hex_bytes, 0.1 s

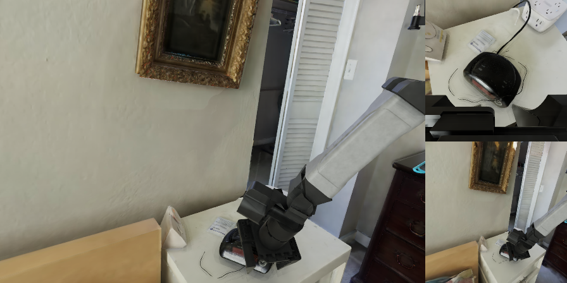R 148 476 479, -12 85 52, 98 0 22, 74. Camera 506, 2 33 94, 100 -6 0

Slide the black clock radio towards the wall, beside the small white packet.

8407F98287FF7F17FC027
